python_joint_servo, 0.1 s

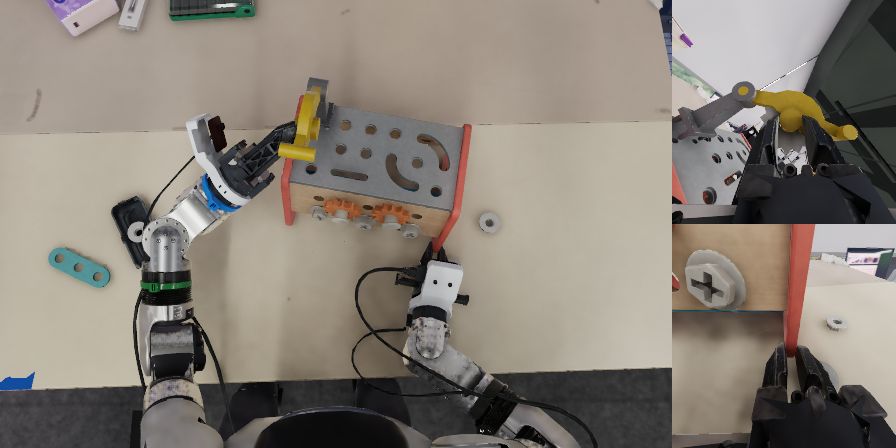R joints -3 -46 42 -22 43 -3 -59, 282 -171 22, 93 -19 -32, -20 -98 1, 10. L joints -45 21 5 19 -95 48 -29, 376 33 259, 44 -75 49, -59 17 79, 26. Camera 103 -6 847, 26 -1 -97, -2 -100 1
right.servo_j([-0.056, -0.808, 0.739, -0.386, 0.748, -0.048, -1.023])
right.gripper.move(0.010)
left.servo_j([-0.787, 0.364, 0.083, 0.324, -1.651, 0.845, -0.501])
left.gripper.move(0.026)

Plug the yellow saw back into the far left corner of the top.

right.gripper.move(0.000)
left.servo_j([-0.789, 0.363, 0.079, 0.330, -1.644, 0.845, -0.502])
left.gripper.move(0.000)
